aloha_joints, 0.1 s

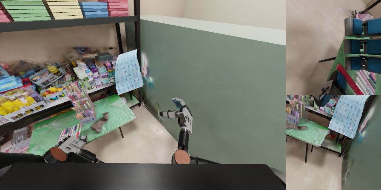R joints 115 -99 13 70 -67 -96 -34, 532 -169 321, 40 72 -57, -63 67 40, 140, tips -102 -33 150, -162 -198 129, -134 -218 126, -104 -235 124. L joints -104 -94 -140 -27 -21 124 -159, 388 524 54, -14 33 -93, -15 93 35, 6, tips -100 74 130, -85 92 119, -55 99 108, -28 112 98. Torso joints 403. Base. Camera 127 -2 857, 73 0 -69, 0 -100 1
[-1.807, -1.640, -2.441, -0.479, -0.362, 2.165, -2.774, 0.04, -0.100, 0.074, 0.130, -0.085, 0.092, 0.119, -0.055, 0.099, 0.108, -0.028, 0.112, 0.098, 2.014, -1.728, 0.227, 1.214, -1.163, -1.672, -0.587, 0.99, -0.102, -0.033, 0.150, -0.162, -0.198, 0.129, -0.134, -0.218, 0.126, -0.104, -0.235, 0.124, 0.403, 0.000, 0.000, 0.000]

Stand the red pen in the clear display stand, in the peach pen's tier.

[-1.785, -1.645, -2.398, -0.379, -0.369, 2.131, -2.711, 0.03, -0.099, 0.074, 0.130, -0.084, 0.091, 0.118, -0.054, 0.099, 0.107, -0.028, 0.112, 0.098, 2.014, -1.728, 0.227, 1.214, -1.163, -1.672, -0.587, 1.00, -0.102, -0.034, 0.150, -0.162, -0.198, 0.129, -0.134, -0.218, 0.126, -0.104, -0.235, 0.124, 0.403, 0.000, 0.000, 0.000]
